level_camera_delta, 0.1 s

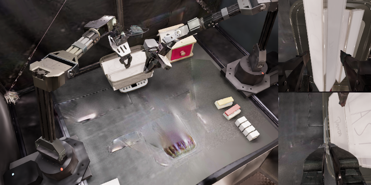R 30 811 675, -64 71 -30, -42 1 91, 3. L -69 778 703, 19 98 -3, -41 11 90, 62. Camera 928, 0 82 57, 100 0 0

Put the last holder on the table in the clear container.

R500500500500500500497 L517506500503500499459
